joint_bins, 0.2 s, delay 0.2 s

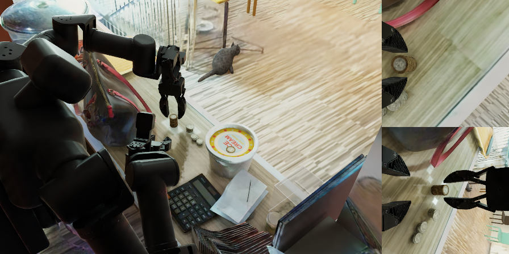R joints -14 -30 48 -141 -54 55 -43, 355 76 68, 67 55 -50, 64 -77 0, 39. L joints -84 45 -89 -98 171 -3 84, 478 171 55, 0 0 -100, 65 -76 1, 38. Camera -88 -688 936, 44 59 -68, 79 -61 -1

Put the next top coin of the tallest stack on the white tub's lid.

128 128 128 128 128 128 128 98 128 128 128 128 128 128 128 61
